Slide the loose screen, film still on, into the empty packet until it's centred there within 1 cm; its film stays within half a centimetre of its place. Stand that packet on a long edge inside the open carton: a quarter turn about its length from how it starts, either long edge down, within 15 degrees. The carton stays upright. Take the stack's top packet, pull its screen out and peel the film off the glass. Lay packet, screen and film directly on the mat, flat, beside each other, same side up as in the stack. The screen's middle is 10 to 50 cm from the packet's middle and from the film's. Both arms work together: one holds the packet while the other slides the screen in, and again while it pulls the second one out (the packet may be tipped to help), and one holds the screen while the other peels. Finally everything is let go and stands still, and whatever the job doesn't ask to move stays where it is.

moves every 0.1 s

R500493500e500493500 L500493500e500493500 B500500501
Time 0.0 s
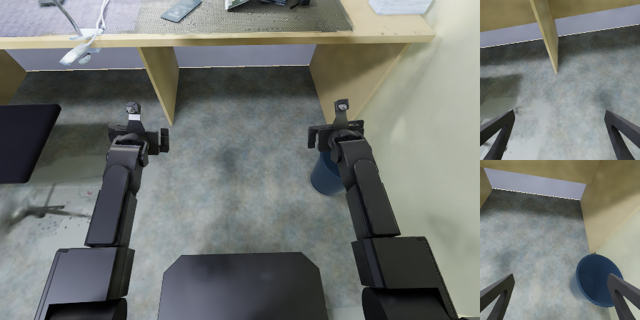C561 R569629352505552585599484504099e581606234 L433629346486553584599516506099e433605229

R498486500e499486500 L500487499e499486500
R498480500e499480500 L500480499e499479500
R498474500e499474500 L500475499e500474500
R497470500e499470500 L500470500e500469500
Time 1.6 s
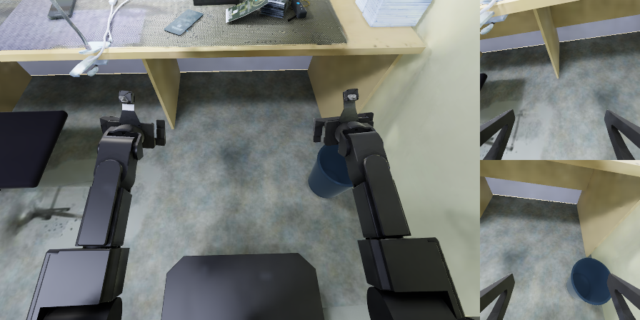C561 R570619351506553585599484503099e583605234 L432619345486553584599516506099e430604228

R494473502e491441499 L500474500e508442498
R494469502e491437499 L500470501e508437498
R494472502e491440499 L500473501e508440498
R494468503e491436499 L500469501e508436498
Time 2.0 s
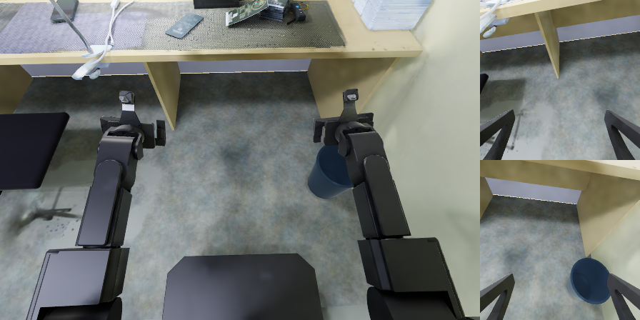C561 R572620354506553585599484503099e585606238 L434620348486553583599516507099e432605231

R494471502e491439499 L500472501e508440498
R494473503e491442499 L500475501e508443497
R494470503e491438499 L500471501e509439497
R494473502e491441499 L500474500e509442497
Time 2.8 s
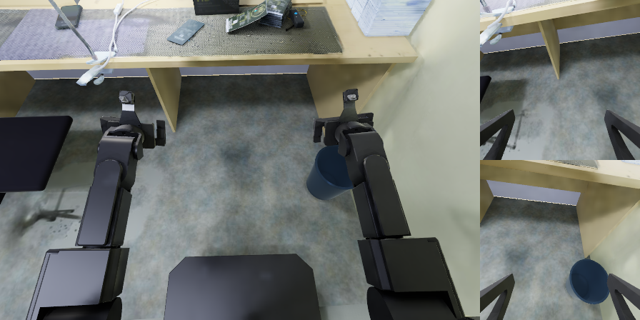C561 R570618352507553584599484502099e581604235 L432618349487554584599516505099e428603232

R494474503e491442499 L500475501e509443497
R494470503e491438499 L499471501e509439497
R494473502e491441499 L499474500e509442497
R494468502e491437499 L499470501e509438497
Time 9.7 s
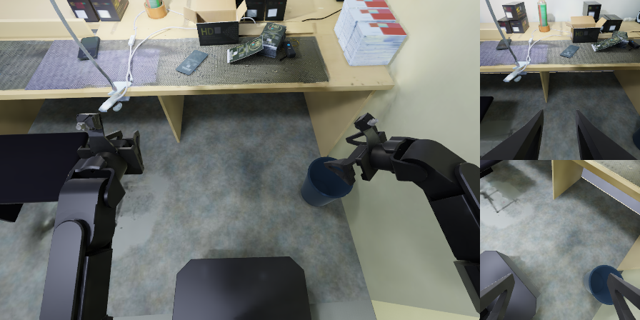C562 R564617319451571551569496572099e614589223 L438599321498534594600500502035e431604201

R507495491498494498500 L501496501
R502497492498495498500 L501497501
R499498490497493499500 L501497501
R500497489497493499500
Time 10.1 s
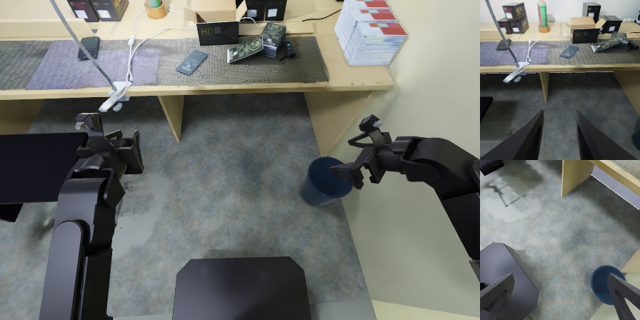C562 R565616316448572545564498577099e618585223 L438599321498533594600500502035e431604201

R503497492498494498500
R501497492498494499500
R501497492498494499500
R503498493498495498500
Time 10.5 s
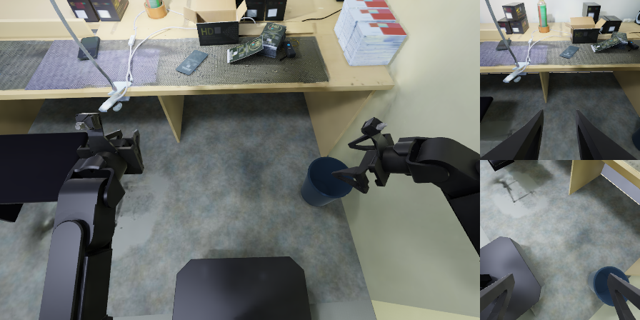C562 R565615313445573540558499581099e620583223 L438599321498533594600500502035e431604201

R502498496498497498500
R502498499
R501498500
R501497501
R501497501
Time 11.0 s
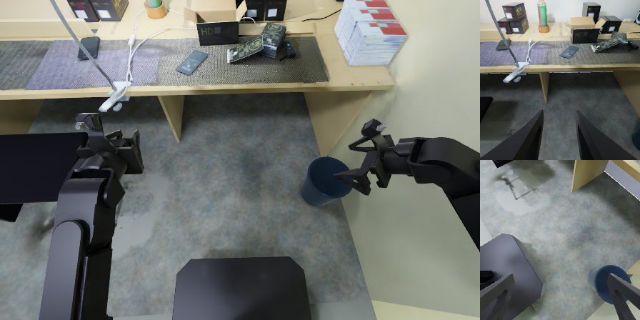C562 R565616312445574538557500582099e621582224 L438599321498533594600500502035e431604201

R501497501
R502497501
R501499500
hold
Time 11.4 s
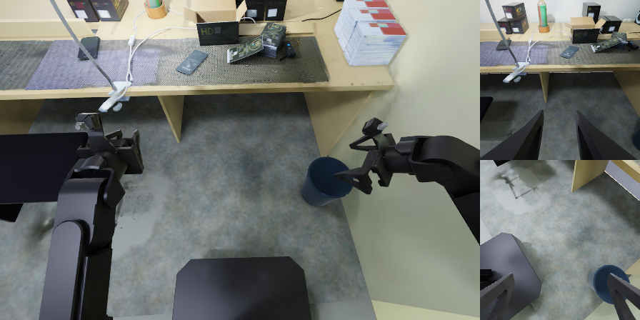C562 R565615312445575538556500583099e622581225 L438599321498533594600500502035e431604201

hold
B505501500
B510502500
B515503501
B519504501
B520504501
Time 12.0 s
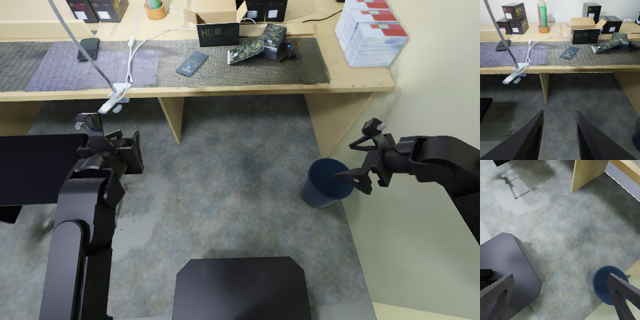C561 R565616316445575538556500583099e623581228 L438599324498533594600500503035e432605205

B521505500
B520505500
B520505500
B520505501
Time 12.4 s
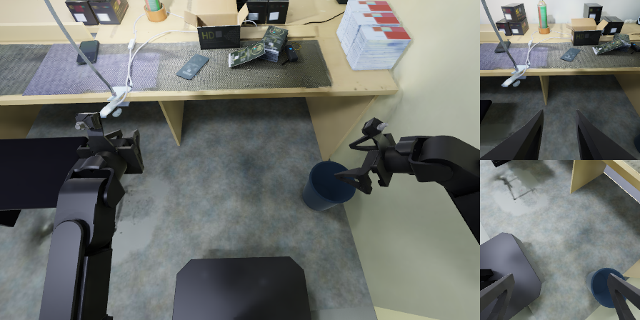C560 R566615317445575538556499583099e623580230 L439598325498533594600500503035e432604206

B520505501
B521504501
B521504501
B521504501
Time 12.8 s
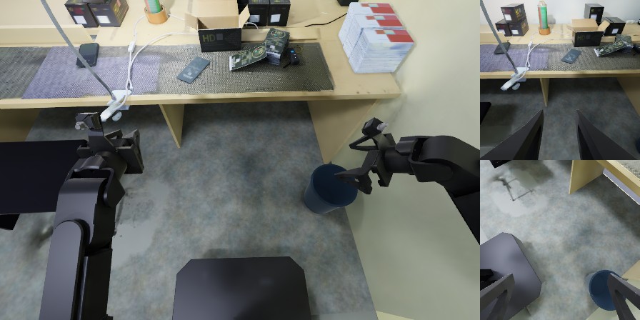C561 R568615317445575538556499583099e625580229 L441598326498533594600500502035e434604206

B521505501
B520505500
B520505501
B520505501
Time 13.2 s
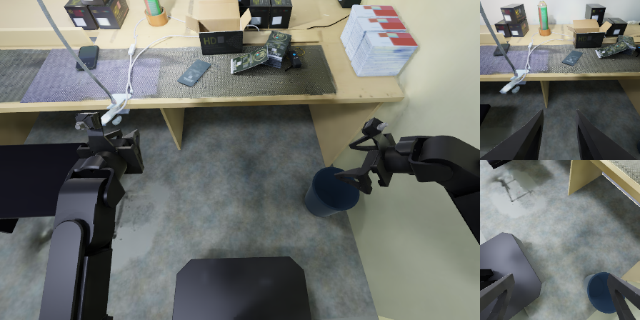C561 R571617313445575537556499583099e628582226 L443600321497533594600500503035e437606202

B520505501
B520505501
B521505501
B521504501
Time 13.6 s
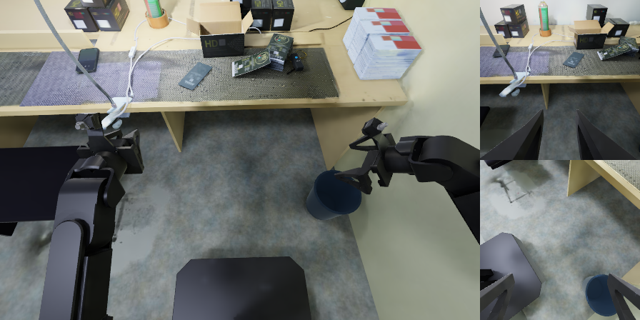C561 R567615313445575537556499583099e624581226 L439598321497533594600500503035e433604202

B521504500
B520504500
B520505501
B520505501
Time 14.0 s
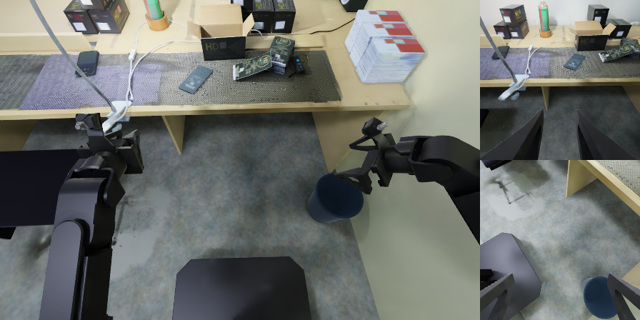C562 R564616314445575538556499583099e621581226 L437599323498533594600500502035e430605203

B520505501
B520505501
B521505501
B521505501
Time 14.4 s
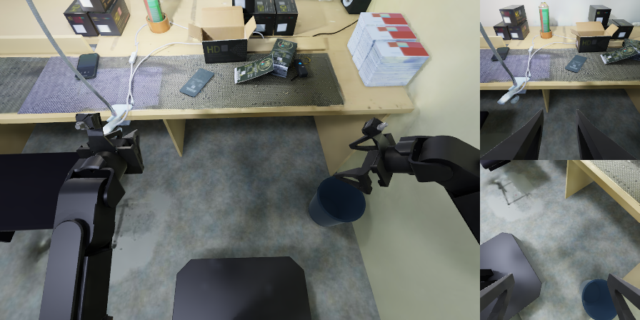C561 R564615313445575537556499583099e621581226 L436598321497533594600500503035e431604202

B521505501
B521504500
B520504500
B520504501
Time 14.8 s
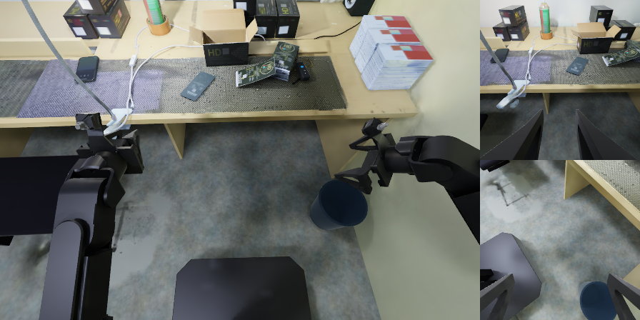C561 R566615315445575537555499584099e624581228 L439598322496533594600500504035e434604202

B520505501
B520505501
B520505501
B520505501
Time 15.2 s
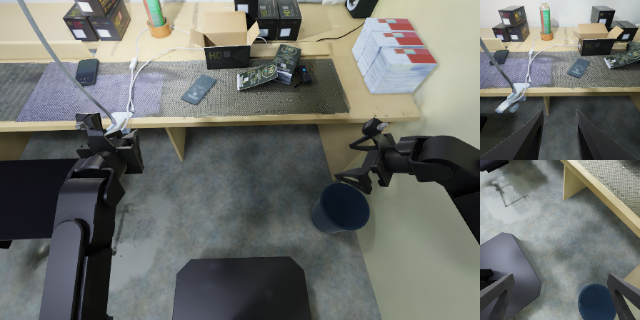C561 R566617314445575537556499583099e623582227 L439600322497533594600500503035e433606202

B520505501
B521505501
B521504501
B521504500
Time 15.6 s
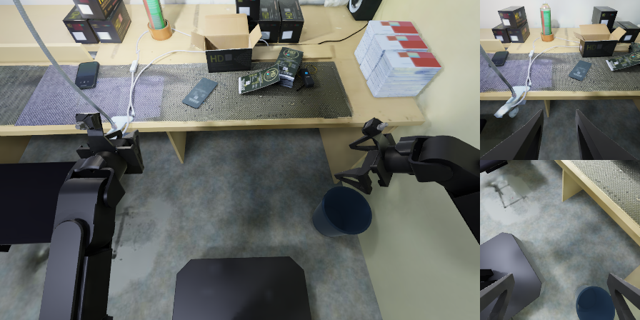C561 R567617310445575537556499583099e624582223 L440600319497533594600500503035e434606199

B521504501
B520505501
B520505501
B520505501
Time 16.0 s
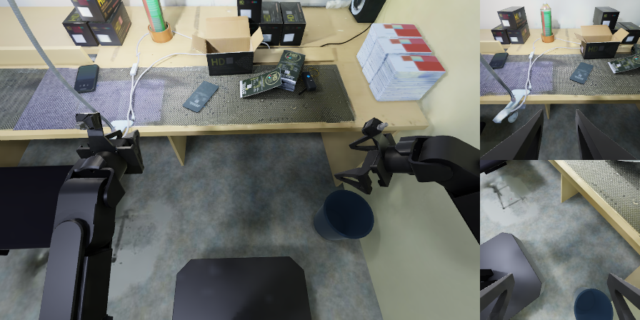C561 R567611310445575537556499583099e624577223 L440594318497533594600500503035e434600198

B520505501
B520505501
B521505501
B521505501
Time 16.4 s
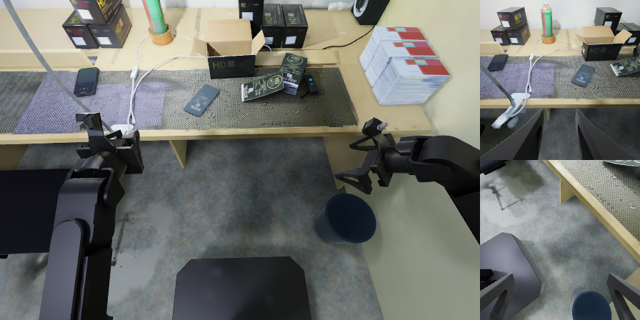C561 R563616314445575537556499583099e620581227 L436599322497533594600500503035e430605202

B521504501
B521504500
B520504500
B520505501
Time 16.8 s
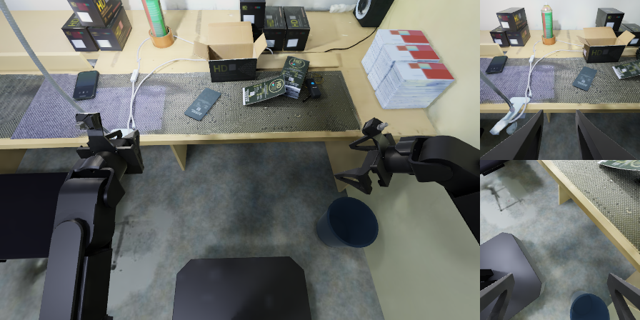C561 R567614314445575537556499583099e625580227 L440598322497533594600500503035e434603202

B520505501
B520505501
B520505501
B520505501
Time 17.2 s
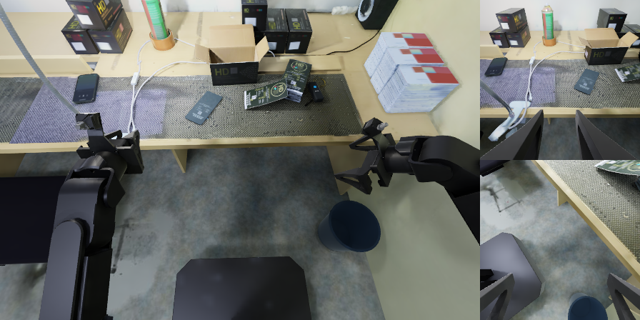C561 R566617314445575538557499582099e622583227 L439600324498533594600500502035e432606204

B520505501
B521504501
B521504501
B521504501
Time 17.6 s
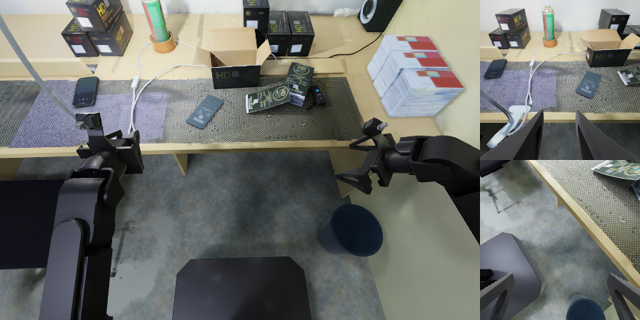C561 R566618314445575537555499583099e624584227 L439601321497533594600500503035e434607201

B521505500
B520505500
B520505501
B520505501
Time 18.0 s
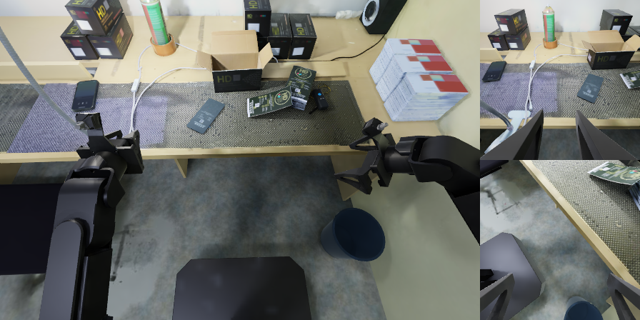C561 R566616315445575538556499583099e623581227 L439599323498533594600500503035e432605204

B520505501
B520504501
B521504501
B521504501
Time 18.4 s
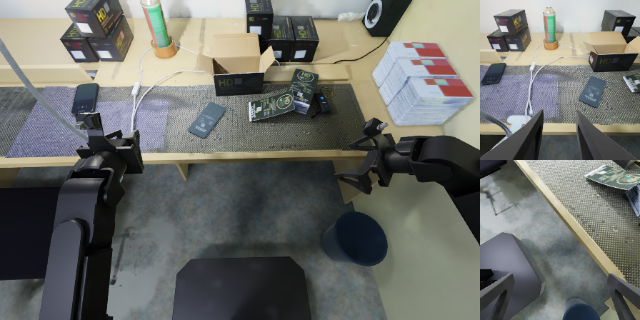C561 R566614315445575538556499583099e622580228 L438598324498533594600500502035e431603205

B521505500
B521505500
B520505501
B520505501
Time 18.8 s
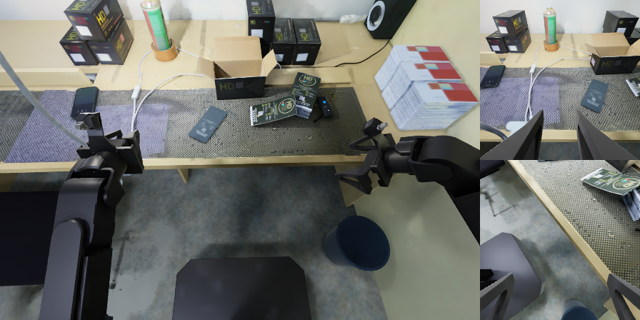C561 R565618316445575538556499583099e623584229 L438601325498533594600500503035e432607205

B520505501
B520505501
B520505501
B520504501
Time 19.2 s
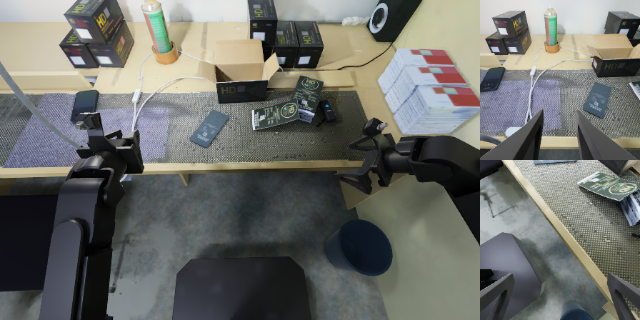C561 R568616312445575538556499583099e625582225 L441599321498533594600500502035e434605202

B520504501
B521504501
B521505500
B521505501
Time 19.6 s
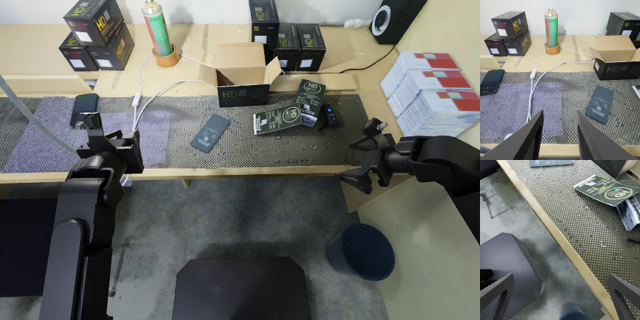C561 R564616315444575536554499584099e624581230 L437599321495533594600500505035e434605201

B521505501
B520505501
B520505501
B520505501
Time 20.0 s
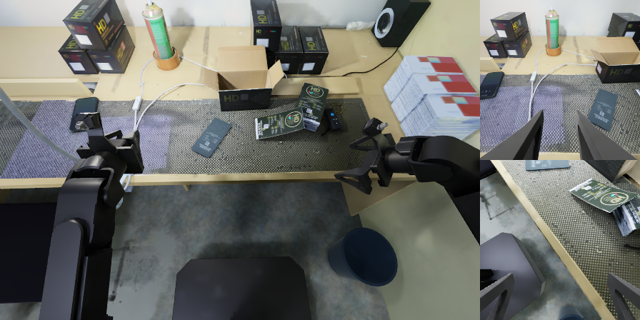C561 R571617317445575537556499583099e628583230 L443601325497533594600500503035e438606205

B520504501
B520504501
B520504500
B520505500
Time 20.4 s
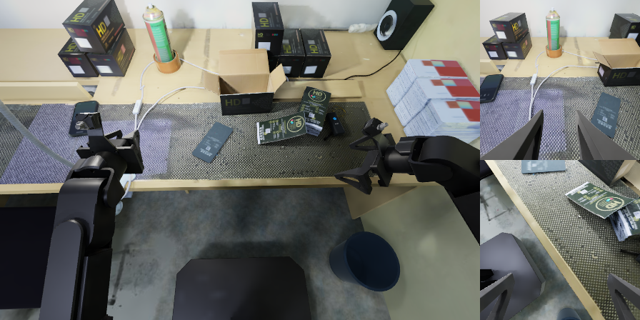C561 R570613312445575537555499583099e628579225 L443597320497533594600500503035e438602200

B521505501
B521505501
B521505501
B521505501
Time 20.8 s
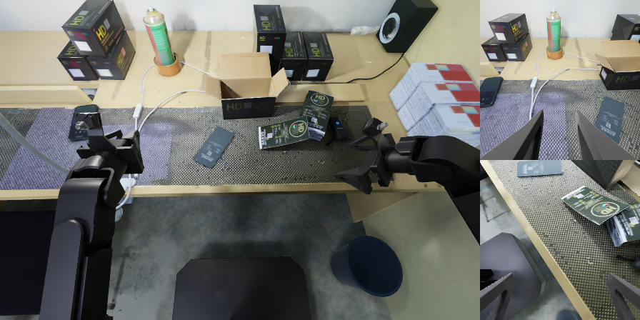C562 R569619314444575537555499584099e628585228 L442603320496533594600500504035e437608201

B520504501
B520504501
B520504501
B520505500
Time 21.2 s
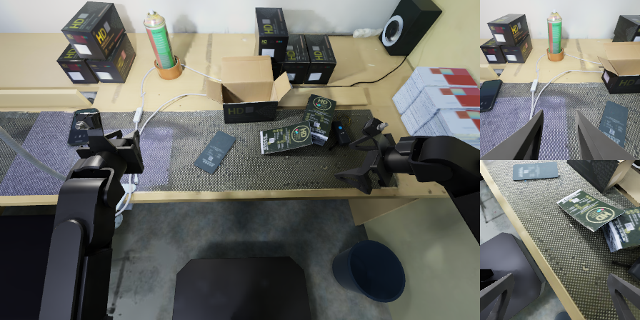C561 R568614318445575537555499583099e626580231 L441598325497533594600500504035e436603205

B520505501
B521505501
B521505501
B521505501
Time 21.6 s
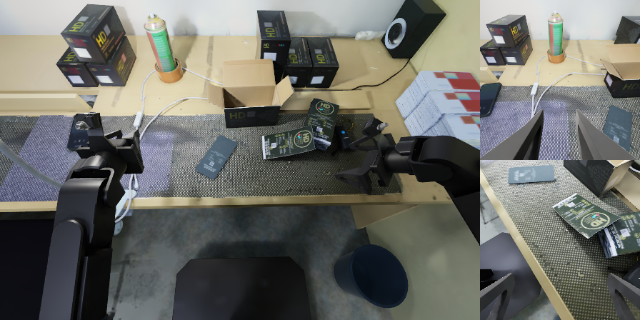C561 R563616314445575537555499583099e621582227 L435599322497533594600500503035e430605202

B521505501
B520505500
B520504501
B520504501
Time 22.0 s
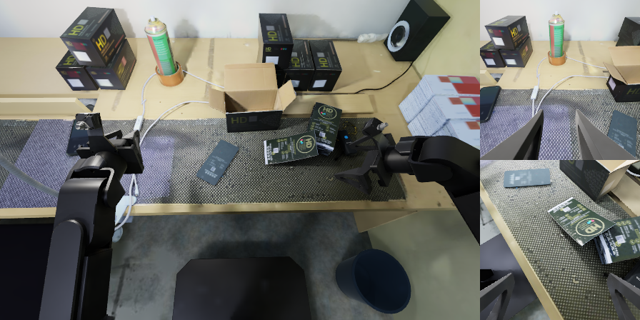C561 R566615310445575537555499584099e625580224 L439598317496533594600500504035e434603198

B520504501
B520504501
B521505501
B521505500
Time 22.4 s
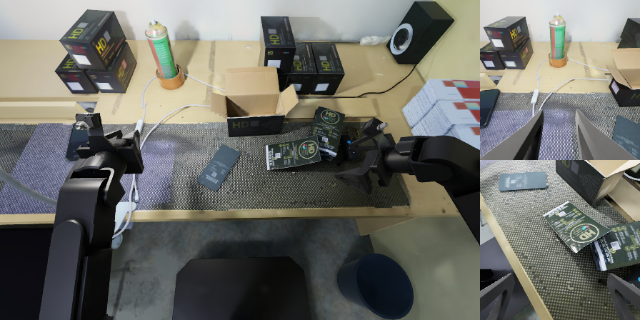C561 R567617313445575538556499583099e624582226 L440600322498533594600500503035e433606202

B521505500
B521505501
B516504501
B510503500
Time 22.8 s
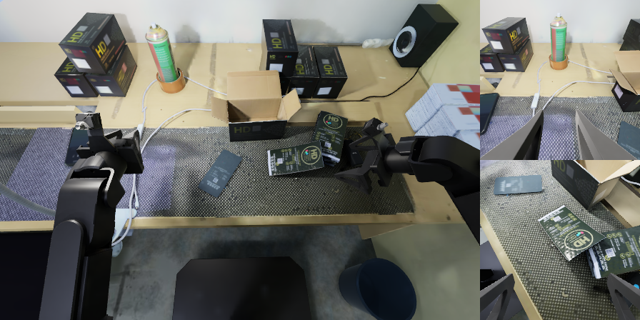C561 R567611317445575537556499583099e624577229 L440594325497533594600500503035e434600205

B506502500
hold
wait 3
B506500501
B510499501
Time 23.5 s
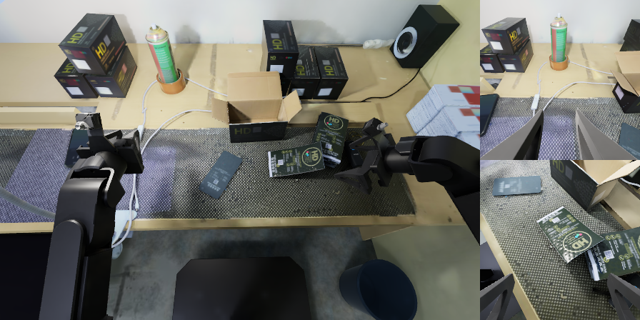C562 R568615313445575538556499583099e624581226 L440598322498533594600500502035e434604203

B515499501
B518498501
B520498501
B520498502
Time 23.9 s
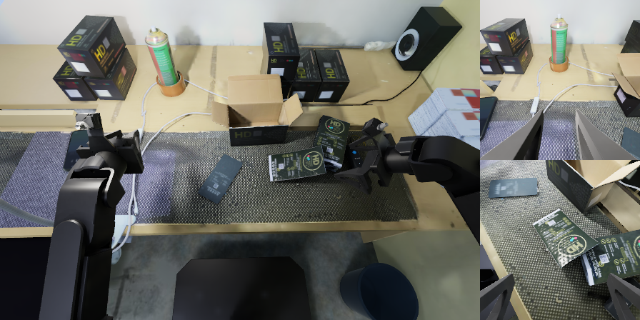C563 R564621306445575538557499582099e621586218 L437604315498533594600500502035e430610196

B520497502
B520497502
B520497501
B520497501
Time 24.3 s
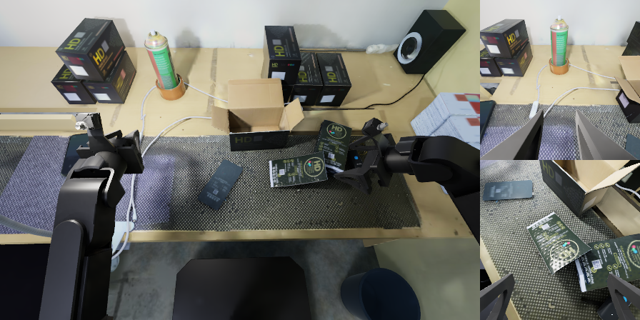C561 R570614316445575537555499583099e628579229 L443597324497533594600500503035e437603204

B520497501
B519497502
B519497502
B519497502
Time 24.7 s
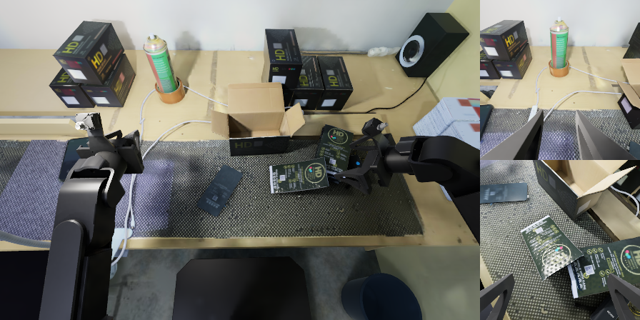C561 R565615314445575537556499583099e622581227 L438599323497533594600500503035e432604203

B520497501
B520497501
B520497501
B520497501
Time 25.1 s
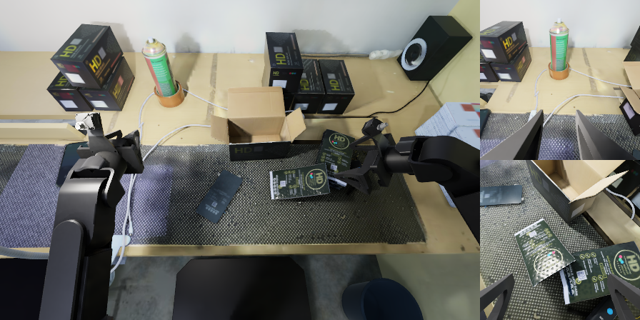C561 R566619311445575537556499583099e623585224 L439602319497533594600500503035e433608200

B520497502
B520497502
B520497502
B520497501
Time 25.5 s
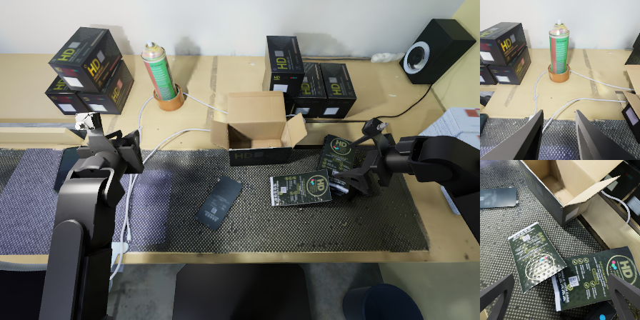C561 R566615316445575537555499583099e624581229 L439598324497533594600500503035e433604204

B515497501
B510498501
B505498500
hold
